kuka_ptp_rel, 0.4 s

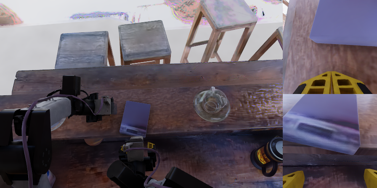R joints 62 120 42 32 50 29, 291 45 138, 89 4 -46, 12 -98 14, 70. L joints 5 118 65 -16 44 87, 417 164 163, 33 -67 -67, -93 -13 -33, 0. Camera 54 11 956, 48 5 -87, 10 -100 0

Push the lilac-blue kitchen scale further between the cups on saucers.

R: PTP_REL {A1 -0.42, A2 0.08, A3 -0.09, A4 0.61, A5 -0.27, A6 -0.25}
R: GRIP(70.2)
L: PTP_REL {A1 0.00, A2 0.00, A3 0.00, A4 0.00, A5 0.06, A6 0.00}
